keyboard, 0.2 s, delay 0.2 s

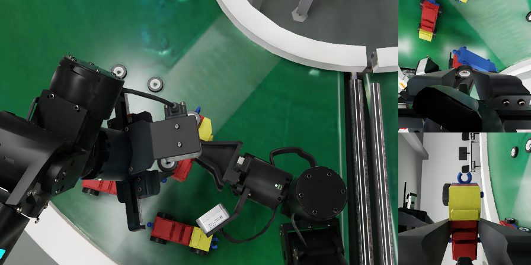R -12 614 131, -90 0 43, 0 100 0, 31. L -46 571 105, 52 85 9, -16 0 99, 27. Camera 750, 0 97 24, 100 0 0

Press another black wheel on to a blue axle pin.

R> x14 L> f6 x13
